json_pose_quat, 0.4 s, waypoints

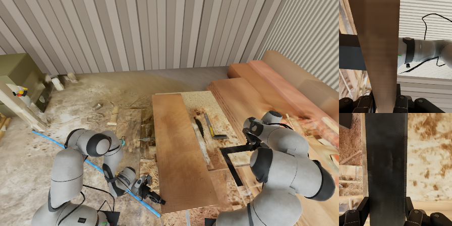R 511 -635 175, -6 1 -100, 97 22 -5, 52. L 132 -18 66, -40 -92 2, 7 -1 100, 25. Camera -49 -44 1112, 68 2 -74, 6 -100 2
{"right": {"position": [0.511, -0.635, 0.175], "rotation": [0.026, -0.624, -0.781, 0.013], "gripper": 0.052}, "left": {"position": [0.132, -0.018, 0.066], "rotation": [0.693, 0.691, -0.117, -0.169], "gripper": 0.025}}

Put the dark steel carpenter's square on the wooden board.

{"right": {"position": [0.512, -0.636, 0.175], "rotation": [0.023, -0.624, -0.781, 0.015], "gripper": 0.012}, "left": {"position": [0.134, -0.014, 0.061], "rotation": [0.696, 0.687, -0.126, -0.167], "gripper": 0.066}}
